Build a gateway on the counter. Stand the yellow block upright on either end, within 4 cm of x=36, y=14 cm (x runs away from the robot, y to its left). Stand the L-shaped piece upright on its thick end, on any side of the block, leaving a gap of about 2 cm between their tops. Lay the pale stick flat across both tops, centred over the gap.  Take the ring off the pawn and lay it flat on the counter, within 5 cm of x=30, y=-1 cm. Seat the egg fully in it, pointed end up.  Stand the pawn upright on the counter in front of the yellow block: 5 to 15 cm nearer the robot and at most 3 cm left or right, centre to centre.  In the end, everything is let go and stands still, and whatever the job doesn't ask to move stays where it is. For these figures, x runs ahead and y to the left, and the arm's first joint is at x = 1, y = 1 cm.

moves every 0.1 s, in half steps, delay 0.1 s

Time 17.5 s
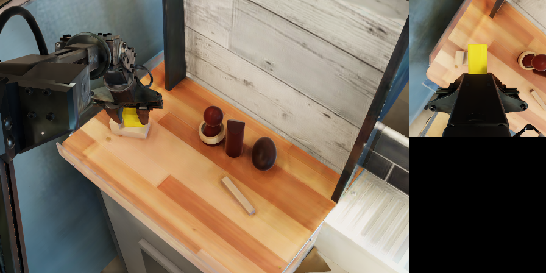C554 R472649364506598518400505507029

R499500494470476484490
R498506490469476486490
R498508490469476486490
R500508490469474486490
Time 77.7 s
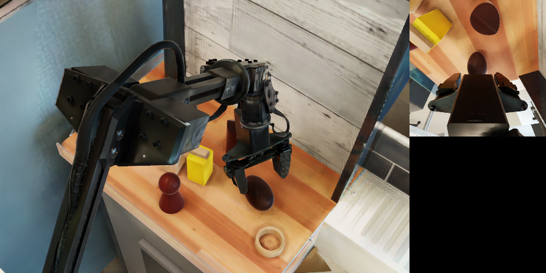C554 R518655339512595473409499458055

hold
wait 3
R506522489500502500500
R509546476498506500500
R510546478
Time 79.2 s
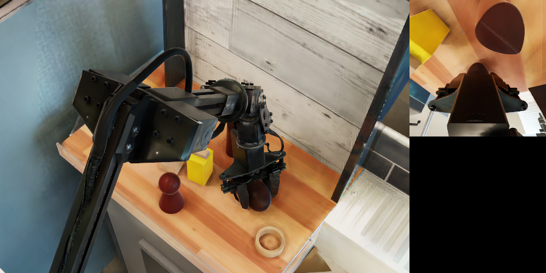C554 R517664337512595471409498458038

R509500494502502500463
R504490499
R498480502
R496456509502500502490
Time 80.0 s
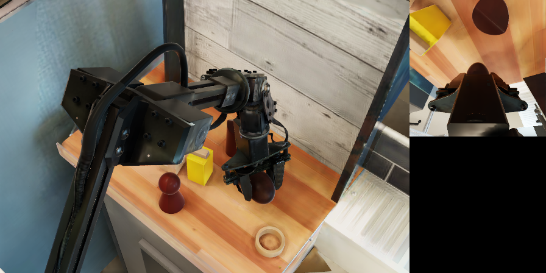C554 R518658337512595472409499458038

R495490507
R497492507
R495492505
R496492503
R499494504
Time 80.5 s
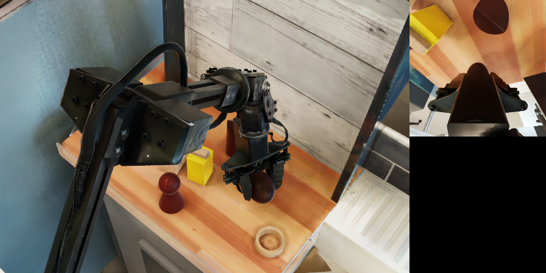C554 R518657337512595472409499458038

hold
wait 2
R502498500509500496490
R504496501517504492490
R506490501529508490490
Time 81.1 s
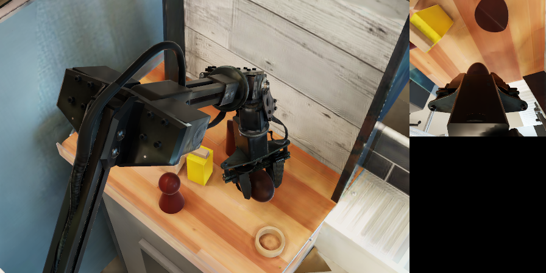C554 R517657337513596474409500458038

R506490501536510486490
R509486496536516486490
R515486493536516486490
R516486489536518488490
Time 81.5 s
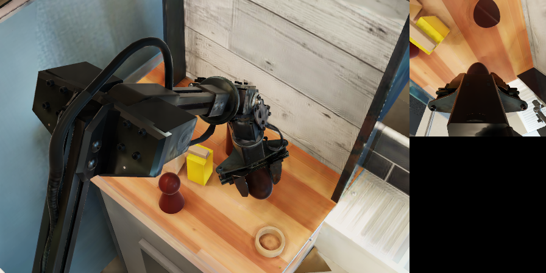C554 R517655338520598497408517465038

R513488485537518490490
R516488487537518490490
R517490484537520490490
R516492480535522491490
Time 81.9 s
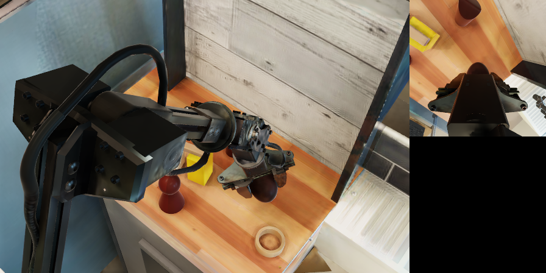C554 R519653337528593523406532485038

R512492477533520493490
R510494478534518495490
R512494477534520495490
R511498475534520495490
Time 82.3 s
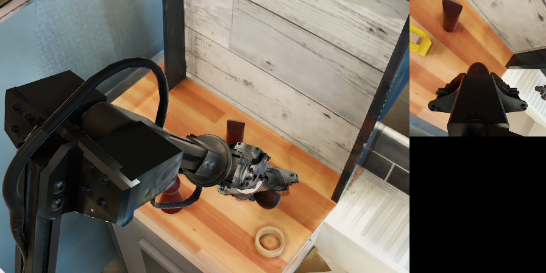C554 R520652334535585539407536504038

R511498473534520495490
R508500472532522497490
R508500472532522497490
R508506472533520499490
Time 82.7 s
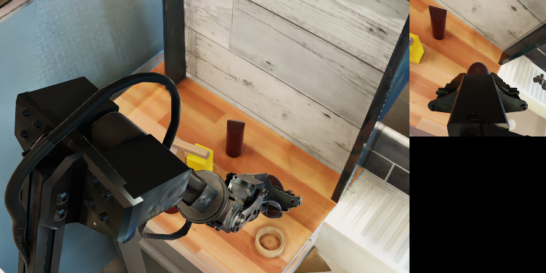C554 R522650330545569556411536527038

R508510472533520501490
R508514472531520504490
R507516472529520504490
R505516474531520504490
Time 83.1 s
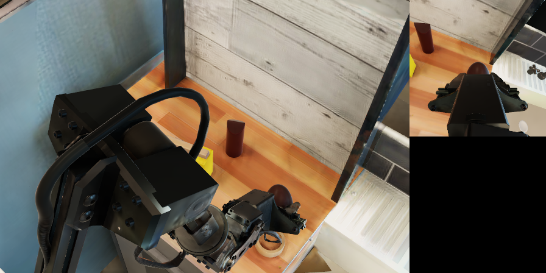C554 R524649327553555564416528546038

R501518477533518503490
R499522478531516504490
R500524480531514504490
R501524484533512501490
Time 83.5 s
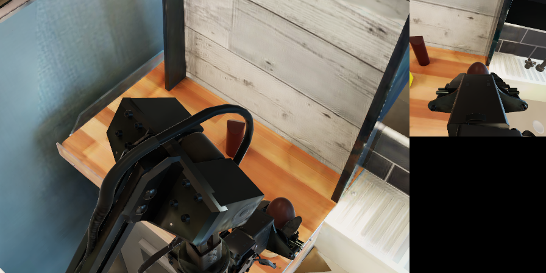C554 R525650324562535571422513561038

R499526486535510501490
R496538489519506504490
R496548491505504505490
R499534496
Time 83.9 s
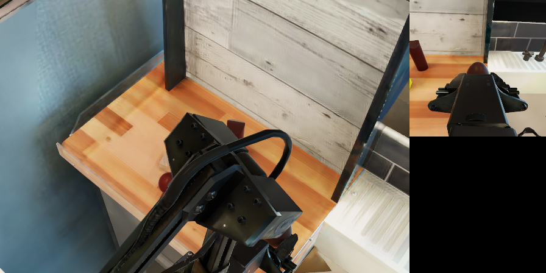C554 R524655322565525572425503566038

R497526496
R500514498502500502517
R500508498502500502517
R500504498502500502514
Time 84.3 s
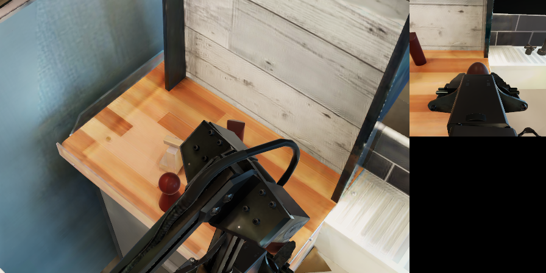C554 R524659321565526572425502567046

R500504498
hold
hold
hold
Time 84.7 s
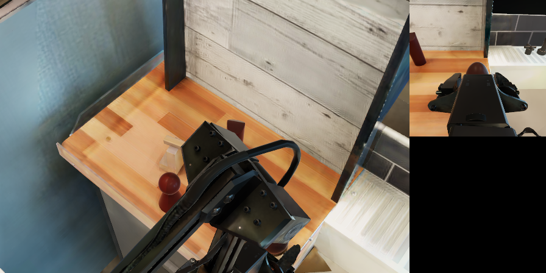C554 R524659321565525572426502567054

R489486494498498500500
R477472486496496501500
R469452476
R471428469
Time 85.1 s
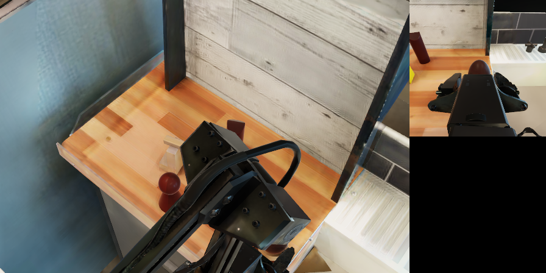C554 R520656319563528572425500566054

R486448480
R501476494
R502492500
R500496500
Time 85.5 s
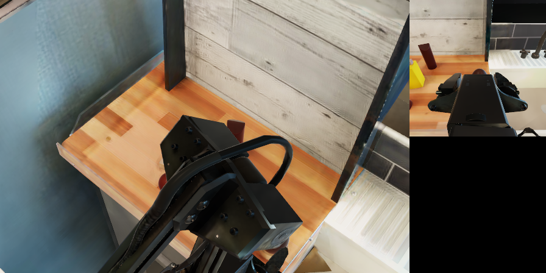C554 R518650316563527572425500566054

R500496500
R500494500
hold
hold
hold
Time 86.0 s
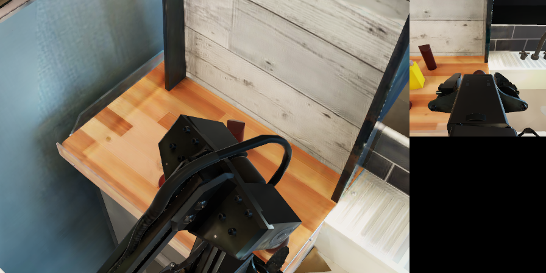C554 R518649316564526573425501566054

hold
R500488508497498505500
R501476514492496510500
R508462519486498513500
R515456522484498513500
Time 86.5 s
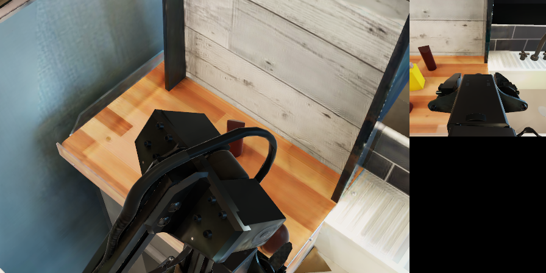C554 R519647317562533571424501566054

R519456531484496513500
R522462536482498514500
R520468539484496511500
R515478536488496511500
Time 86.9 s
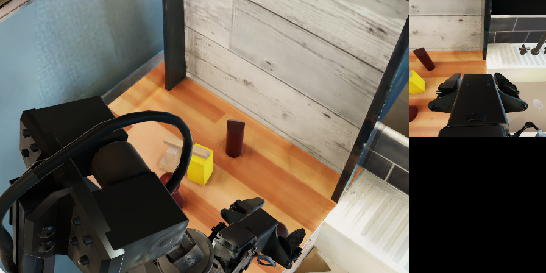C554 R523642321555555563425500566054

R512486530487498509500
R507490525491498506500
R505492524493496507500
R504498520492498510500
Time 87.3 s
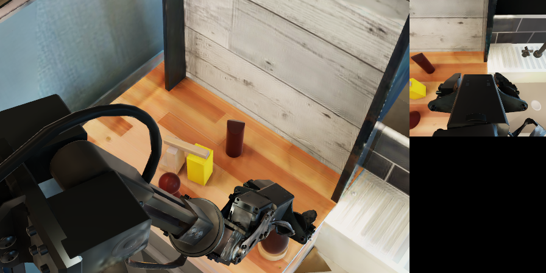C554 R526641324551563559425500566054

R506496519491498508500
R504496520491498508500
R506496517491498506500
R501496514
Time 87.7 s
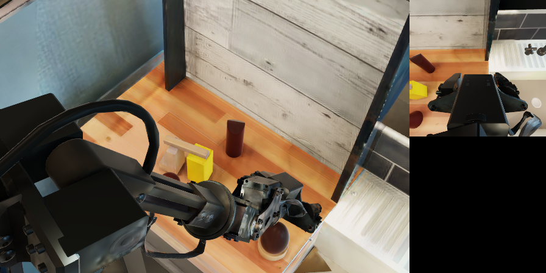C554 R527640326547570554424500566054

R498498511
R495500507
R495500507
R495500507
R495502507
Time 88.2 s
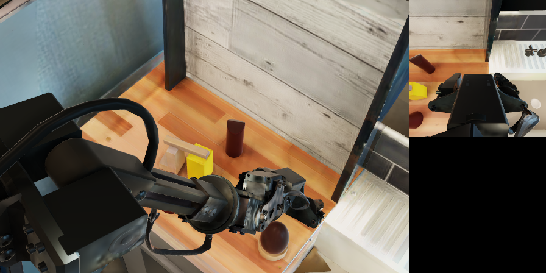C554 R528640327547570554424500565054

R497500505
R499500504
hold
hold
